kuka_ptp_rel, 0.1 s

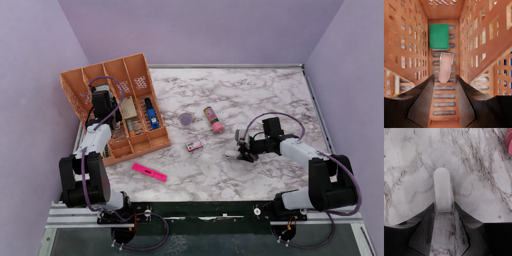R joints 9 81 34 -22 -48 -61, 232 -162 33, 13 76 -63, 98 -18 -2, 28. L joints 7 84 51 -7 -8 -7, 389 381 104, 73 25 -64, 32 -95 0, 32. Camera -146 58 961, 48 -2 -88, -2 -100 2

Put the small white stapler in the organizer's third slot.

R: PTP_REL {A1 2.24, A2 0.44, A3 3.78, A4 -1.91, A5 0.42, A6 1.53}
R: GRIP(0.0)
L: PTP_REL {A1 -0.50, A2 -3.03, A3 0.59, A4 -3.71, A5 0.91, A6 0.73}
L: GRIP(31.0)
